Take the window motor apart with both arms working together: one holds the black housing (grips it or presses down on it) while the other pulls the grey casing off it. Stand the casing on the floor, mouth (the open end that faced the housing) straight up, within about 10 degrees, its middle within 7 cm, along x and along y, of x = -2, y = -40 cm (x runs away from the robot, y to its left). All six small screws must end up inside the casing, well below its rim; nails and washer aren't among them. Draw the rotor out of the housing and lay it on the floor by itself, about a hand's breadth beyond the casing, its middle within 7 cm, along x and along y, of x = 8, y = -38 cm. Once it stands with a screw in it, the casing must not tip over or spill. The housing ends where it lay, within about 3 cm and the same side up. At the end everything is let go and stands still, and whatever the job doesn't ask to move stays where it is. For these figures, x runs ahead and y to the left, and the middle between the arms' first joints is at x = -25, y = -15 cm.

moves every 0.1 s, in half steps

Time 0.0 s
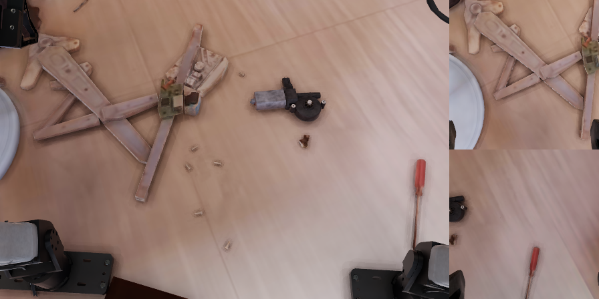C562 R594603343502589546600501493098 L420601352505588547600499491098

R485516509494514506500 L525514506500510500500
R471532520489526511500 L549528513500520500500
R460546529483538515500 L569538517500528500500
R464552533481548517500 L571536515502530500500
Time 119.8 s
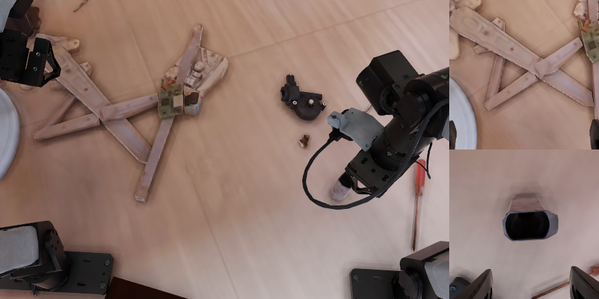C562 R562650317496600504573500569063 L422618352511588547597500476097

R526428476520492523540
R524430474520492523529
R509446487517490517514
R496464498513488513500
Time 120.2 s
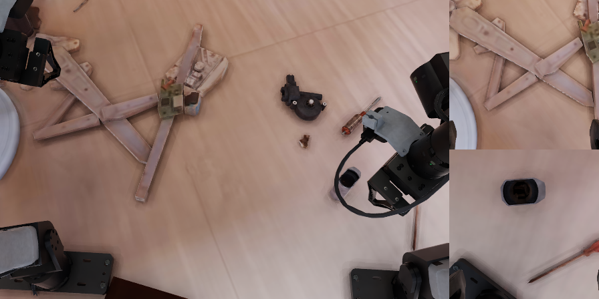C562 R568642312488599511573501568097 L422618352511588547597500476097

R490478501507490508500
R490482501504492506500
R492482501504494506500
R492482501504494506500
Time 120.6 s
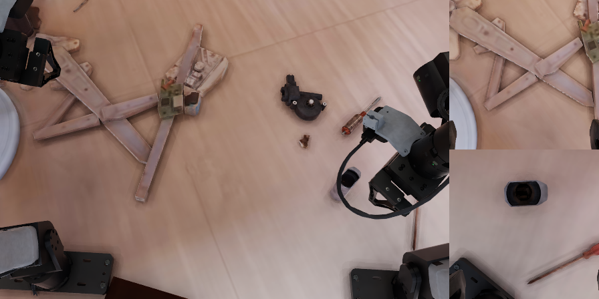C562 R567641312487598511571501570097 L422618352511588547597500476097

R492484503504496506500
R496488502
R498494500
hold
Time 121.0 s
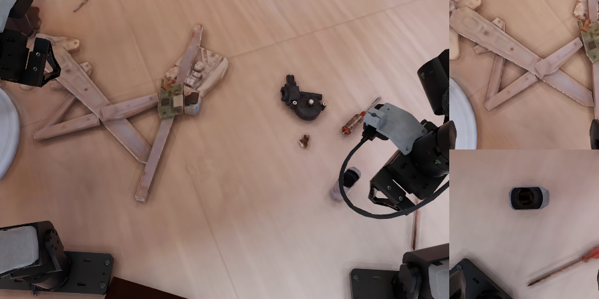C562 R566640313484598513570502572097 L422618352511588547597500476097

hold
hold
hold
hold
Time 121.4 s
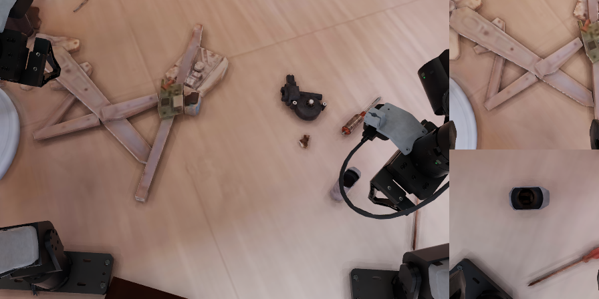C562 R566640313484598513570502572097 L422618352511588547597500476097

hold
hold
hold
hold
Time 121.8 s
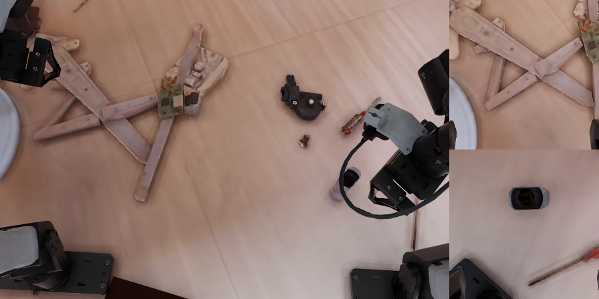C562 R566640313484598513570502572098 L422618352511588547597500476097

hold
hold
hold
hold
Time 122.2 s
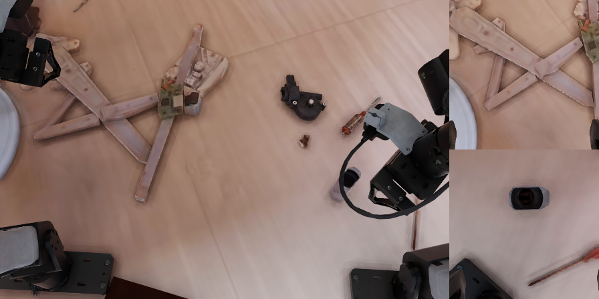C562 R566640313484598513570502572098 L422618352511588547597500476097

done
